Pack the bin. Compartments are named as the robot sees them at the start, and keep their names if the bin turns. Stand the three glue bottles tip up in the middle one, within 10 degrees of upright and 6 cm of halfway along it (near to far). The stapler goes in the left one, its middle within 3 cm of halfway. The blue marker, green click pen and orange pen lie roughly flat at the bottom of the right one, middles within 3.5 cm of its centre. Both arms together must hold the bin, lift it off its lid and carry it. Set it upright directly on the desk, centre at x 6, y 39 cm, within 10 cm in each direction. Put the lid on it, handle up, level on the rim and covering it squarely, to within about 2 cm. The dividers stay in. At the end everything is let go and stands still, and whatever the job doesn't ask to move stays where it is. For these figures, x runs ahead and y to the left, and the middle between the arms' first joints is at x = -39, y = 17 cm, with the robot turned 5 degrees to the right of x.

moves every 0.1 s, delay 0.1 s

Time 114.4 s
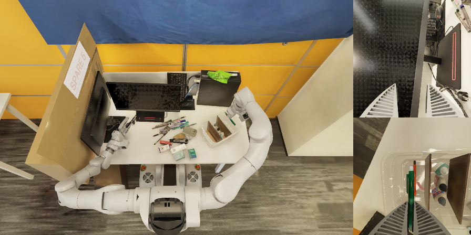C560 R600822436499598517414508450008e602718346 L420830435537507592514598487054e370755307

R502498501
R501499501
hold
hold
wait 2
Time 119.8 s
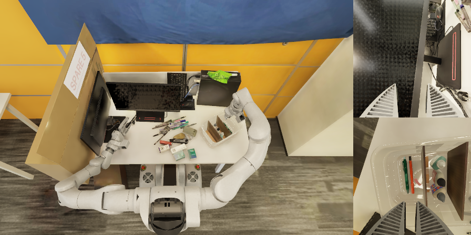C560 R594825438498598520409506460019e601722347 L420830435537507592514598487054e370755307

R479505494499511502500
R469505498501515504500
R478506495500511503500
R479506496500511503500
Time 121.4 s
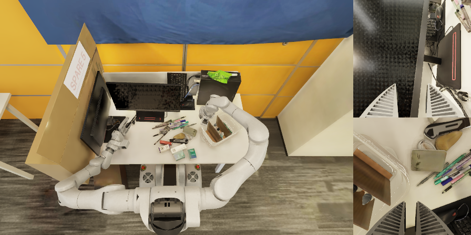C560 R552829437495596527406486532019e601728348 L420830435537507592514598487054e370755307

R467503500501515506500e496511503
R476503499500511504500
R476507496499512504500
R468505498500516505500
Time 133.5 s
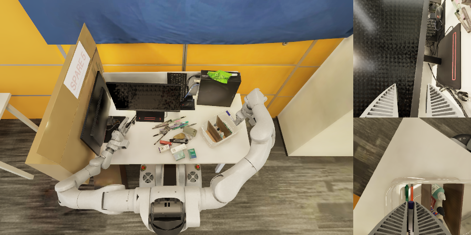C560 R610823423491600504414494449009e604720344 L420830435537507592514598487054e370755307

R499497503
R499497503
R499497503
R499498502
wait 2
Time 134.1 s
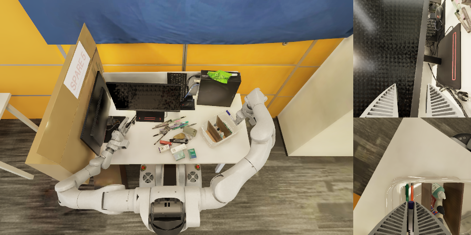C560 R610822423491600504414495449009e604721344 L420830435537507592514598487054e370755307

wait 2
R499515500500500498500
R498530500500500496500
R494534496498501497500
R495535494498501498500
R496537496
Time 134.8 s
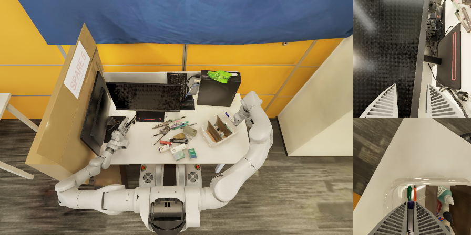C560 R610832424496600505414500449009e603724345 L420830435537507592514598487054e370755307

R497535496499500499500
R497535498
R496535499
R497533497
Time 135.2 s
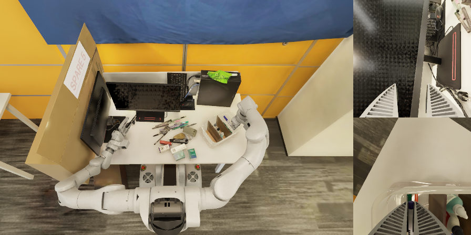C560 R610845424498600505414501449009e602731346 L420830435537507592514598487054e370755307

R497522497
R496518498
R496517500
R497517499
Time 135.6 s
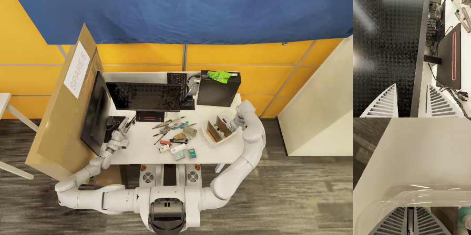C560 R610853424498600505414501449009e600736347 L420830435537507592514598487054e370755307

R497514499
R496512499
R496509500
R497506500
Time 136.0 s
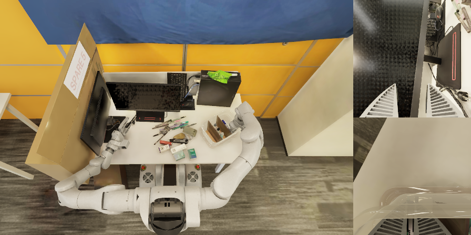C560 R610858424499600504414501449009e599739348 L420830435537507592514598487054e370755307

R496506499
R496507499
R496507500
R496507500
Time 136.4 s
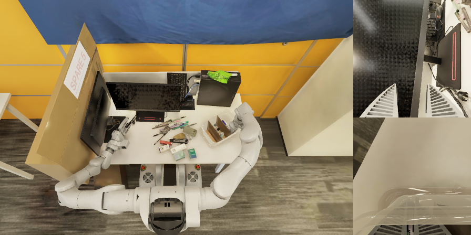C560 R610860424499600504414501449009e598740348 L420830435537507592514598487054e370755307

R496506499
R496504499
R496503500
R496502500
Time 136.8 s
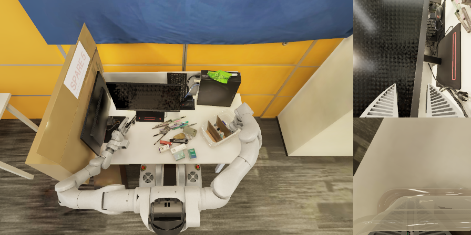C560 R611861424499600504414501449009e598741348 L420830435537507592514598487054e370755307

R495502499
R495502499
R496501499
R498501499
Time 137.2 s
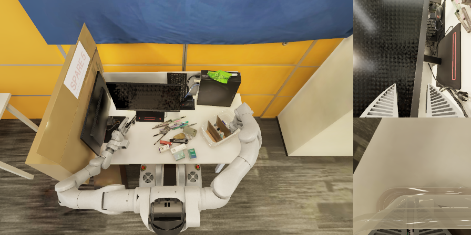C560 R610861424498600505414501449009e598741349 L420830435537507592514598487054e370755307

R498501499
hold
hold
hold
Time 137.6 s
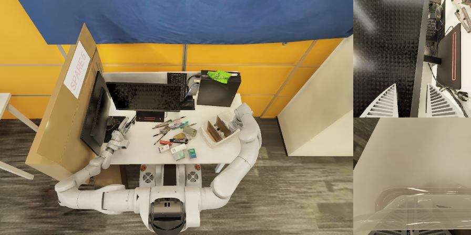C560 R609861424498600504414500449009e598741349 L420830435537507592514598487054e370755307

hold
R500500500500500500513
R500500500500500500513
R500500499500500500509
hold
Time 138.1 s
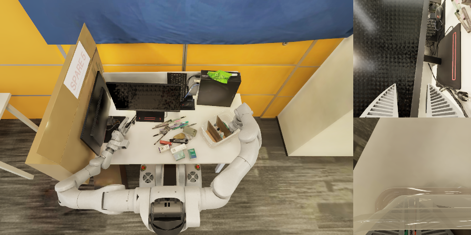C560 R609861424498600504414500449019e598742349 L420830435537507592514598487054e370755307

hold
hold
R501476501
R501453501
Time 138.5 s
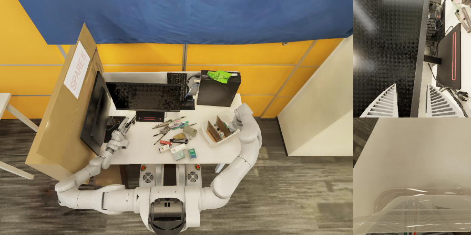C560 R609860423497600504414500449020e598740348 L420830435537507592514598487054e370755307

R504441502
R505439502
R502440501
R499441501
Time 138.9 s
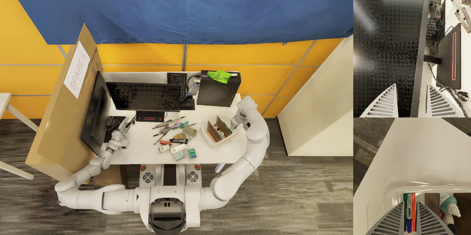C560 R608839423497600504414499449020e602728346 L420830435537507592514598487054e370755307

R487460499500503500500
R475478498500505499500
R467488496500505500500
R466493494500504500500
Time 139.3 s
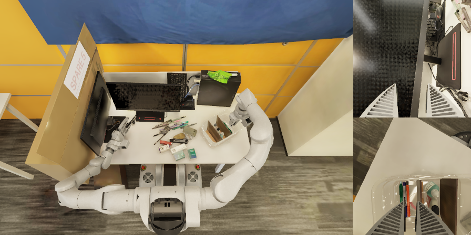C560 R601825422497600504412500453020e603720345 L420830435537507592514598487054e370755307

R467497493500505499500
R467501490500505499500
R482504490499503500500e498492501
R482504491498503500500e496488503
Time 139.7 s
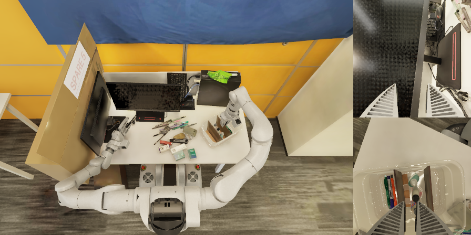C560 R587824419498600504408500460020e602720346 L420830435537507592514598487054e370755307

R471494503502504499500
R466496500502505499500
R480499497
R480499499501502500500e494486503
